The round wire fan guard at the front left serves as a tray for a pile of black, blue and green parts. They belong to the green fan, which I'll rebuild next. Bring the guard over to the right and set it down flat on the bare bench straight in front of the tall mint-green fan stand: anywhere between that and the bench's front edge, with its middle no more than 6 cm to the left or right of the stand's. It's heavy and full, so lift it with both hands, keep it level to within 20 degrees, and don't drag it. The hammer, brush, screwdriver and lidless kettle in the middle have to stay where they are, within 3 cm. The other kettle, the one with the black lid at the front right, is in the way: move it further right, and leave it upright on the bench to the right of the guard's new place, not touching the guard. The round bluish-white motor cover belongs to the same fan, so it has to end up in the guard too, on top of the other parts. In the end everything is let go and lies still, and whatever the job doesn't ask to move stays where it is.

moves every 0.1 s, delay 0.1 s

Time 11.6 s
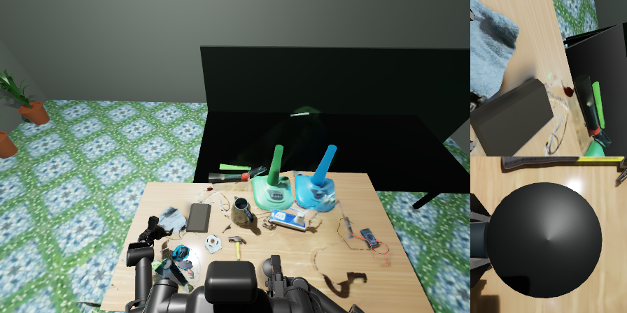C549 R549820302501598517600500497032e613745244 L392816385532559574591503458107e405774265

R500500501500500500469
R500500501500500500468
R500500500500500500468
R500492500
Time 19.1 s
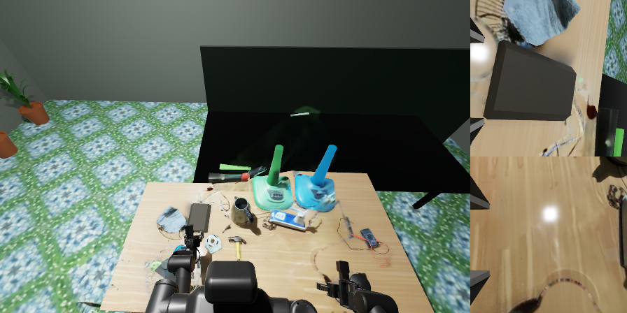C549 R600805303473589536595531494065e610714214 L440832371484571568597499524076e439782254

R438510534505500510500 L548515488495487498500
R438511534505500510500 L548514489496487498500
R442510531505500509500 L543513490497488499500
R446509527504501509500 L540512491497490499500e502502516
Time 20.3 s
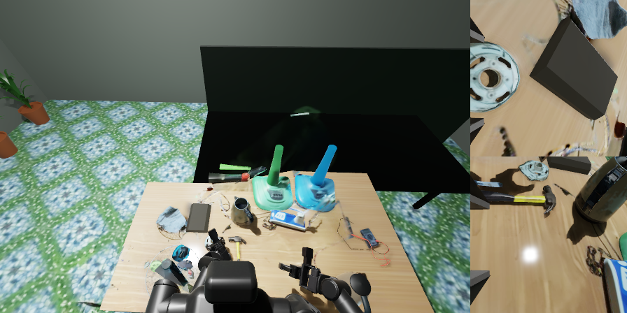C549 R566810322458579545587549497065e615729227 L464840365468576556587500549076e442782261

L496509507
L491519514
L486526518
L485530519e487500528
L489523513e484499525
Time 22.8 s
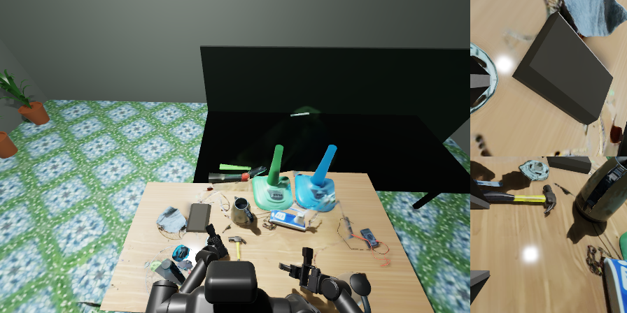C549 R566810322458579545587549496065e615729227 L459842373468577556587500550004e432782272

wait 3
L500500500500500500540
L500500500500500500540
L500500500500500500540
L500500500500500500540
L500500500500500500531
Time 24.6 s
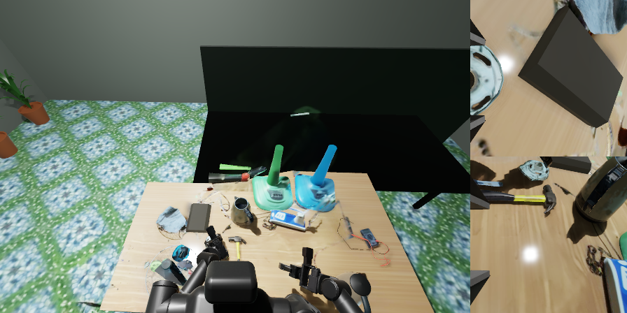C549 R566810322458579545587549496065e615729227 L460851372468577556586499551071e433782273

L499512501
L501506501
hold
hold
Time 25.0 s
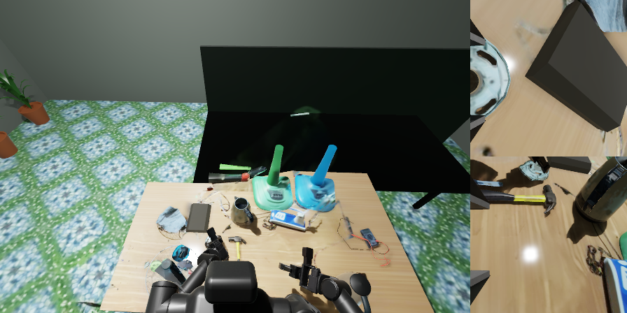C549 R566810322458579545587549496065e615729227 L460854372468577556587500550071e432781276

hold
hold
L500499500500500500460
L500500500500500500460
L500500500500500500460
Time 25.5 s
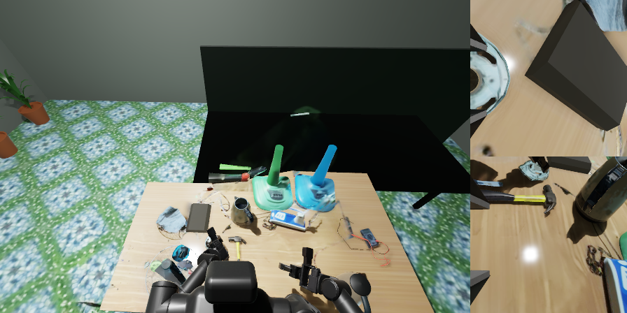C549 R566810322458579545587549496065e615729227 L460854373468577556587500550046e432781276

L500500500500500500460
L500500500500500500460
L500500500500500500460
hold
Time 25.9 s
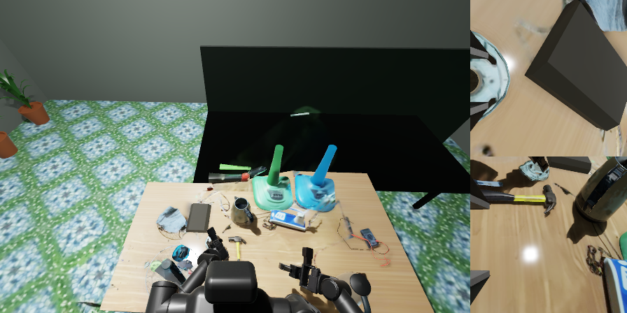C549 R566810322458579545587549496065e615729227 L460854373468577556587500550046e431781276

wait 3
L500489500
L500477500
L499472500
L498473500e483497502
L498484500e488498504
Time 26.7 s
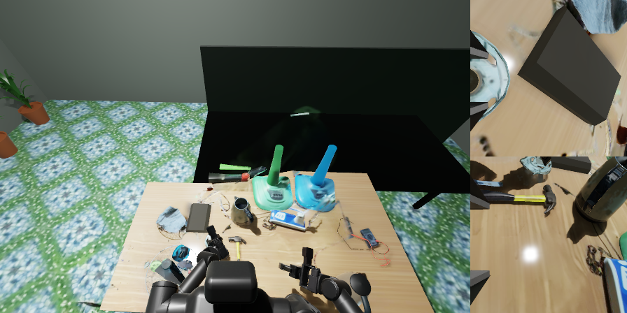C549 R566810322458579545587549496065e615729227 L460844372468577555586500550046e428781275

L500494502
hold
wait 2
L495489497500501500490
L491478494
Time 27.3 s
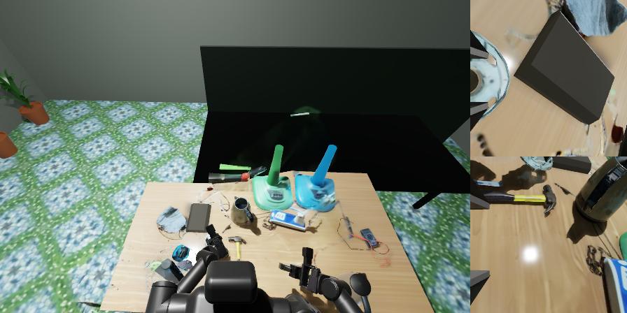C549 R566810322458579545587549496065e615729227 L459841372469577556587500549046e423780274

L473473486500503500490
L458472477500505500490
L443483469500506501490
L441493466500507500490
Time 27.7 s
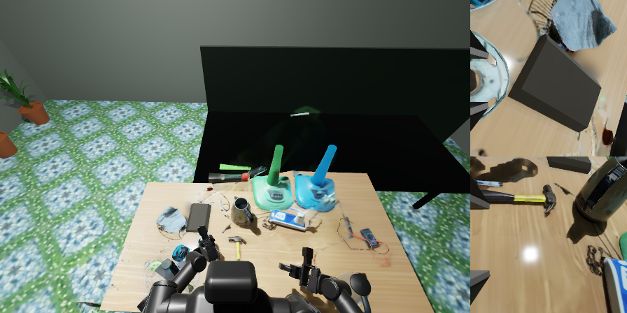C549 R566810322458579545587549496065e615729227 L442832362474577559591499542046e405773264

L438498463500506501490e448466457
L438498464500505501490e454461459
L438499462499505501490
L437498463499505501490
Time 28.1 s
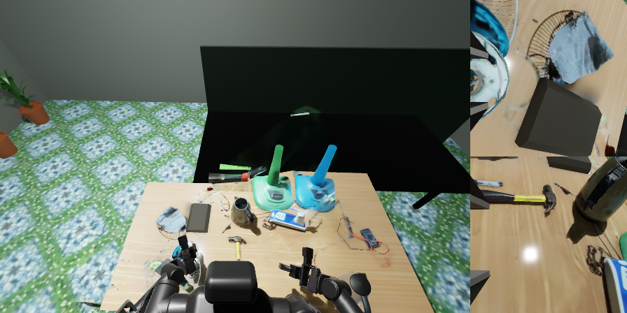C549 R566810322458579545587549496065e615729227 L420831350479577561594499535046e387758252

L439499463499506501490
L440500463499507502490
L455510471499504502490
L468518478e500491486
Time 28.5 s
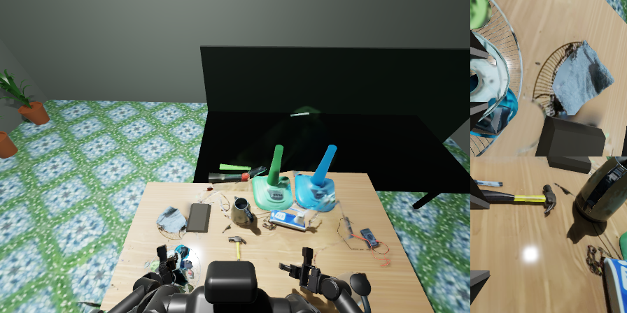C549 R566810322458579545587549496065e615729227 L398832337483576562596499526046e374740244

L484517489e506505490
L492512497
L499506501
L500502500
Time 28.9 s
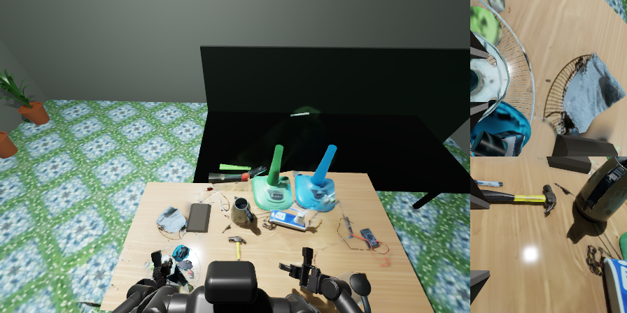C549 R566810322458579545587549496065e615729227 L394837335483576562596500527046e375739241

hold
hold
R489503501 L501500500500500500516
R478505502500499501500 L501500500500500500516
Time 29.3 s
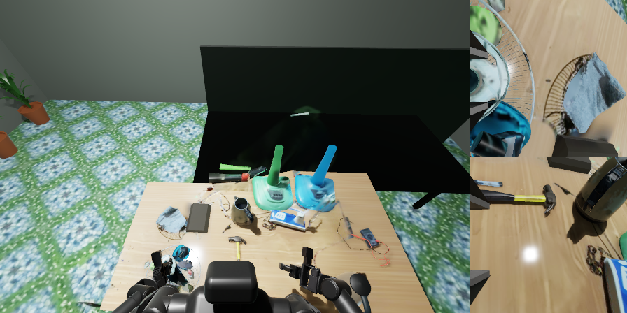C549 R565811322459579545587548495065e615730229 L394837335483576562596500527047e374739241

R456507504499496502500 L501494498500500500515
R443510505499495503500 L501486496500500500505
R432510506499494504500 L495477492
R428512506498494504500 L490472488
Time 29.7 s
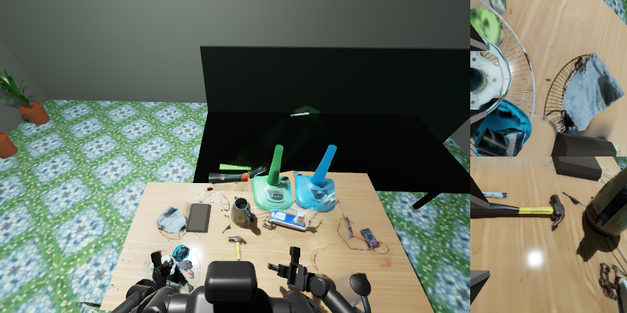C549 R545816322454579540586550499065e613740237 L394832333483577562596499527062e373734241

R426510509499494504500 L487482487495503493500
R426510509500494504500 L487493489490506486500
R426510509500494505500 L478497491489507487500
R426511508499494504500 L473499490489507487500
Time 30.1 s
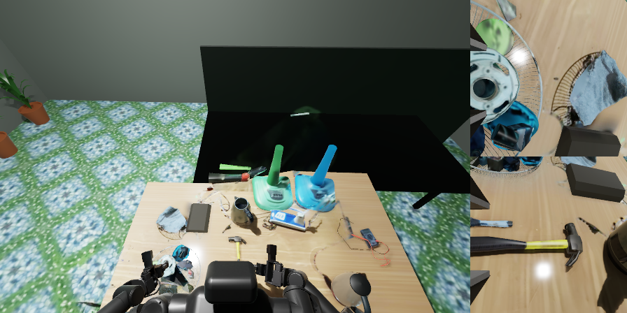C549 R515822325447578535584555504065e600760247 L390828328502585553597485520062e369722240

R427512508498494504500 L471500489489506486500
R427512507498494504500 L470500490489506486500
R429512507499495503500 L473502492489507486500
R428512506499495504500 L478502494488507486500
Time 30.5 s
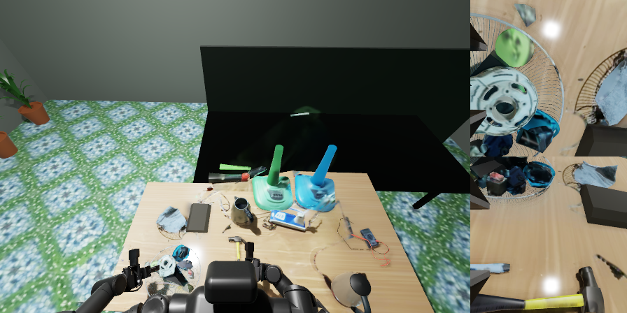C549 R482828328441576528580559510065e577776259 L379829322531589533592463514062e366717250

R428513505498494504500 L475507492488506487500
R429513505498494503500e453509536 L471512489489506487500
R433512506498495503500e458503538 L474516486489506488500
R438512506499495502500 L478518486490505490500
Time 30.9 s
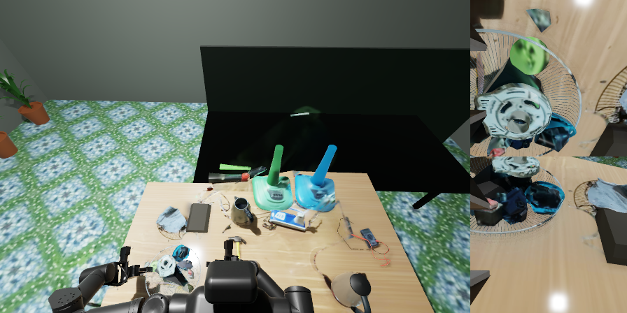C549 R457833330436574521577563513065e560780269 L371832319550585518585448512062e364716265

R454509505499496501500 L484514490493504493500
R467505503499497501500 L487512489493504496500
R486504503e494496516 L494507493496502499500
R496501502e503498510 L497503496
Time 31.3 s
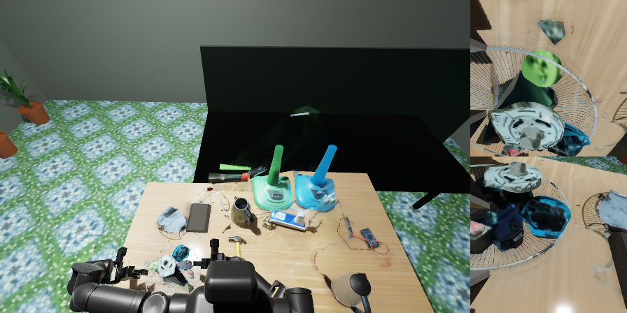C549 R442836331433573517575565514065e549779277 L367836316557582509581443513062e366718281

R502502502 L499500498
hold
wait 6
R499508501 L501509500
R498517501 L503517500
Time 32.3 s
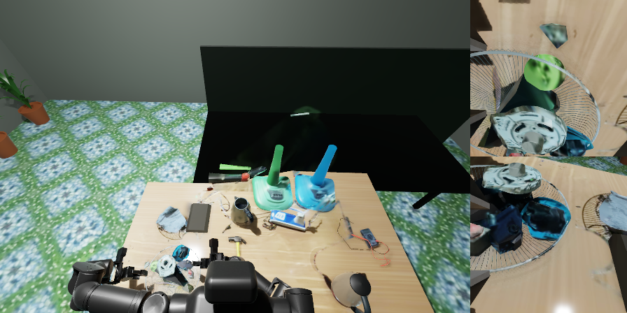C549 R443838332434573518575564515065e549779279 L367837317556582510581443513062e367720283

R496528499 L505528497
R494534498e492496512 L506535496
R492530497e491495514 L508530495
R492522498 L508522495
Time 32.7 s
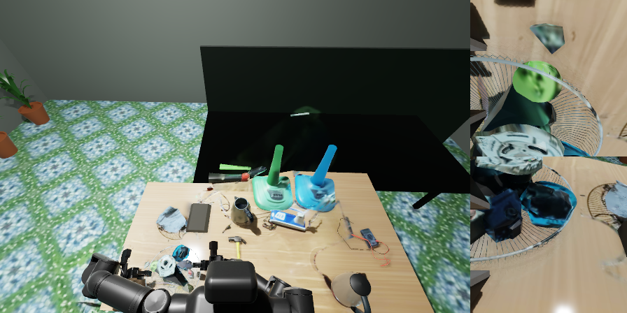C549 R441850332434573518575564515065e546778282 L370849316556582509581443513062e371727291

R491513497 L506513500
R494509498 L506509501
R497504499 L503504502
L502501502
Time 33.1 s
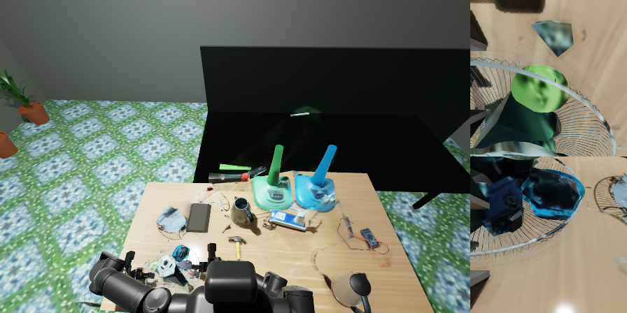C549 R438854331434573518575564515065e543776286 L372853316556582508581443513062e373731293

L500500502
L500500502
L500500502
L500500502
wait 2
